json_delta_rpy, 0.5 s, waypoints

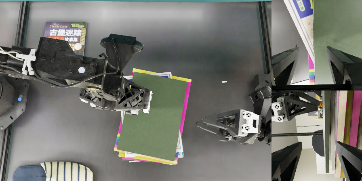R -85 -162 194, 21 98 3, -5 5 -100, 46. L -50 43 212, -3 -14 -99, -18 -97 15, 36. Camera -169 0 809, 25 2 -97, 2 -100 -2

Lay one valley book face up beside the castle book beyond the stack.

{"right": {"position": {"x": -1.2, "y": 6.1, "z": -19.3}, "rotation": {"roll": -2.3, "pitch": -3.1, "yaw": 0.7}}, "left": {"position": {"x": -4.0, "y": -2.0, "z": -6.2}, "rotation": {"roll": -0.2, "pitch": -0.2, "yaw": -0.1}, "grip": 0.59}}
